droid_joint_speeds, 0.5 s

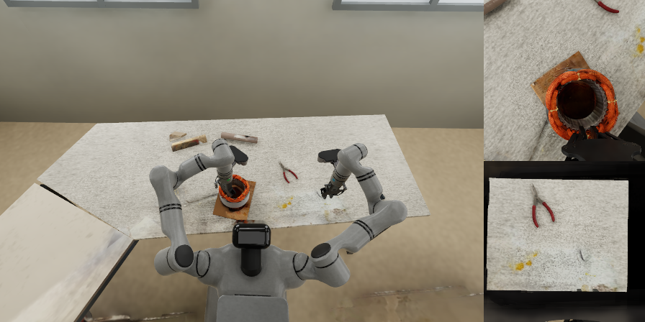R joints 50 52 -99 -80 -90 -113 197, 325 -338 121, 0 0 -100, 17 -98 0, 22. L joints -87 -73 122 77 83 105 -205, 329 100 119, 0 0 -100, -71 -71 0, 14. Camera -189 27 1196, 54 1 -84, 2 -100 0

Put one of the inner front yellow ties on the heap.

[0.00, 0.00, 0.00, 0.00, 0.00, 0.00, 0.00, 0.68, 0.01, -0.01, 0.01, 0.01, 0.01, -0.01, 0.00, 1.00]
